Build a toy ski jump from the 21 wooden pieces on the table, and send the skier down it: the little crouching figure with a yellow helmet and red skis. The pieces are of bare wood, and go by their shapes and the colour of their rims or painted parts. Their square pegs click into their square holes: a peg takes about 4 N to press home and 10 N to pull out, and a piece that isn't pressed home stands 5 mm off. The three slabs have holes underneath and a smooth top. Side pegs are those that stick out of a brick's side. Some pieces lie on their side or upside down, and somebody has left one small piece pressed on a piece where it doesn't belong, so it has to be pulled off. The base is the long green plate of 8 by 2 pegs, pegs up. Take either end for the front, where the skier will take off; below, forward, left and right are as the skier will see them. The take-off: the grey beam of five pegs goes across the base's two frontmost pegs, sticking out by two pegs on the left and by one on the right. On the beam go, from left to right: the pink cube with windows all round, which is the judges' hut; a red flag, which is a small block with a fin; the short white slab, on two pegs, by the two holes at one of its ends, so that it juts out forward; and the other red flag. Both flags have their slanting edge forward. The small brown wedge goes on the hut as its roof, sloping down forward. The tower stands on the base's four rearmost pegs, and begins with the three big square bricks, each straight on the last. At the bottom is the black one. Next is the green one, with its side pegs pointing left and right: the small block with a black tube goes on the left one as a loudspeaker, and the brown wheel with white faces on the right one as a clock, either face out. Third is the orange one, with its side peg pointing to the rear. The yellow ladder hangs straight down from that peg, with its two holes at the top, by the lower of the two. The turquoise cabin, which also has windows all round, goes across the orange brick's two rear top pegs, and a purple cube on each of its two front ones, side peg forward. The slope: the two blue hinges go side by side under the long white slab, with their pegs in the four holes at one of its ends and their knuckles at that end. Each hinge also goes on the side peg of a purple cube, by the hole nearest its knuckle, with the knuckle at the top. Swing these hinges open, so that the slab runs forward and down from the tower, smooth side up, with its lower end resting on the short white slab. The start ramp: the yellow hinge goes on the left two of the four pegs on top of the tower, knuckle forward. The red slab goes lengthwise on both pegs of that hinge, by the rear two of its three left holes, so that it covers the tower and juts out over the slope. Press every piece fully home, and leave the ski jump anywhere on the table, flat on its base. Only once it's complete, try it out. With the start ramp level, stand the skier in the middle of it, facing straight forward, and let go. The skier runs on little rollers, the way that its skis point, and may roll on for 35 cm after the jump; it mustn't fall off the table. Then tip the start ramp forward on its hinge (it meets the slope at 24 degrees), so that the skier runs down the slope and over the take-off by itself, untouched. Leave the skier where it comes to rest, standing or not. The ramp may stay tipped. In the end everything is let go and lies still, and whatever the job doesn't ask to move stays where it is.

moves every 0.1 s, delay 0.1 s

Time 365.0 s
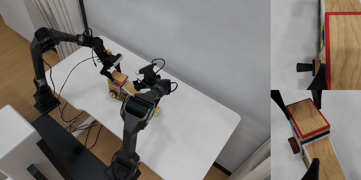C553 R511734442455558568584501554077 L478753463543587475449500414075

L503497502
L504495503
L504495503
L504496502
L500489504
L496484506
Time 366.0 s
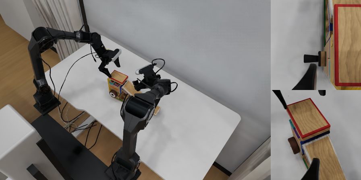C553 R511734442455558568584501554077 L476747470545586477453501412085

L493511580499473501500
L491522584498472501500
L486527583499472501500
L483528585500471500500
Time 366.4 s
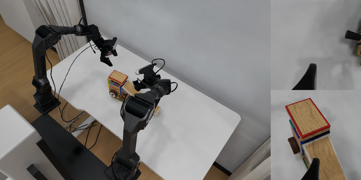C553 R511734442455558568584501554077 L473751496549587489479499402085

L478528582500471499500
L473529581500471499500
L468531578501472499500
L464531576501472499500
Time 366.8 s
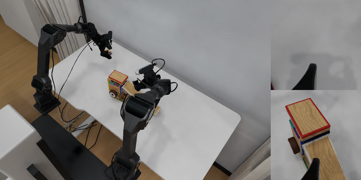C553 R511734442455558568584501554077 L464762522549587504510499400085

L462533570501474498500
L462533565501475498500
L470533553501480498500
L478531543501483499500
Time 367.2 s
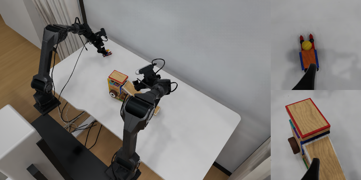C553 R511734442455558568584501554077 L452774544546587518537500407085

L491524528501489499500
L500518517501494499500
L504509509501497499500
L504502506
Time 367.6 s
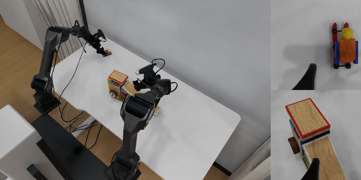C553 R511734442455558568584501554077 L447783553543587523547500412085

L503498504
L503497503
L503497503
L503497502
L503498502
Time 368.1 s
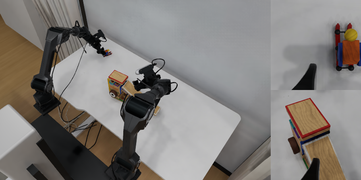C553 R511734442455558568584501554077 L447784554543587524548500412085

L502498501
L502499500
hold
hold
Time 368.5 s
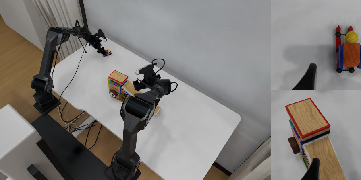C553 R511734442455558568584501554077 L448783554544587525548501412085

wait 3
L502505501500500500466
L505510503500500500466
L508516504499501500480
L510520504
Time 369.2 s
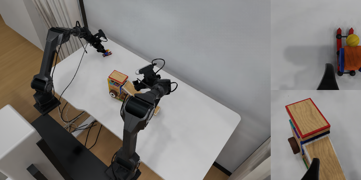C553 R511734442455558568584501554077 L449785555544586525548501412052

L509519503
L508516502
L505512502
L503508502
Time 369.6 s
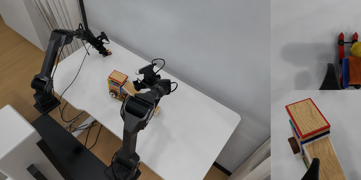C553 R511734442455558568584501554077 L452790556544587524548500412051

L501505501
L500502501
hold
hold
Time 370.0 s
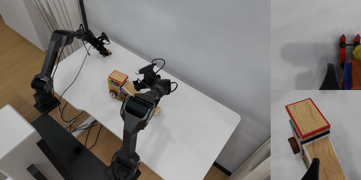C553 R511734442455558568584501554077 L452792556544587524548500412051

L500502499
L500502499
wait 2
L499501500500500500460
L499500500500500500460
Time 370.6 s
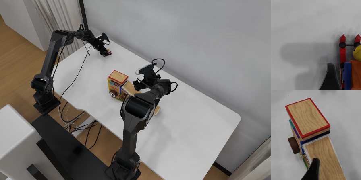C553 R511734442455558568584501554077 L453792556544587524548500412044

L499500500501500500465
L499500500500500500473
L499501500500500500473
L500501499500500500473
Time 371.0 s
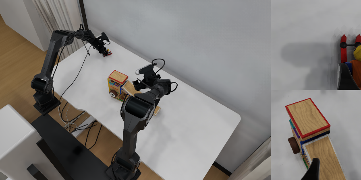C553 R511734442455558568584501554077 L452792557544586524548500412028

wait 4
L499493499
L499486499
L507472492500503500490
L516459485500506500490
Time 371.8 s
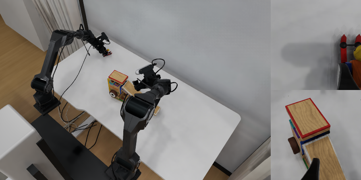C553 R511734442455558568584501554077 L452791556544586525548501412028

L530450468499512500490
L541448454498516500490
L545450441498520500490
L544452435498521501490
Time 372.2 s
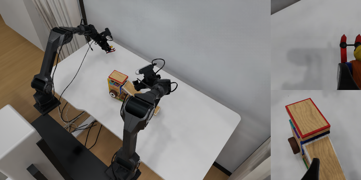C553 R511734442455558568584501554077 L462775548547586520537501407028

L539455430498522501490
L535456428499523501490
L529458425499524501490
L524460423500524501490
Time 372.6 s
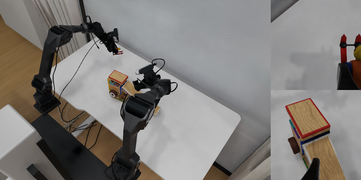C553 R511734442455558568584501554077 L476761526551586507513500401028

L518461420500525501490
L513462419500525501490
L506464418500525501490
L501465417500525501490
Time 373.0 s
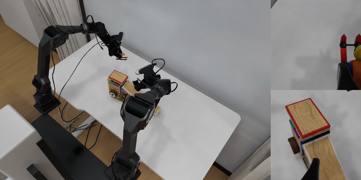C553 R511734442455558568584501554077 L484748500551586493486500401028

L495471419501525501490
L490476423501524501490
L487489436501521502490
L486499448501517502490
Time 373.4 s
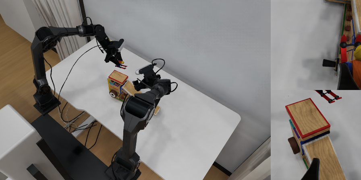C553 R511734442455558568584501554077 L484738474548586480461501408028

L490509469500511501490
L493513485500506501490
L497508496
L501502500
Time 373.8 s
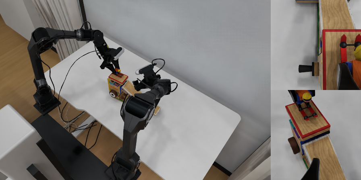C553 R511734442455558568584501554077 L480741463543587474449499414028

hold
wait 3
L501502500
L501505500501500501490
L501507500
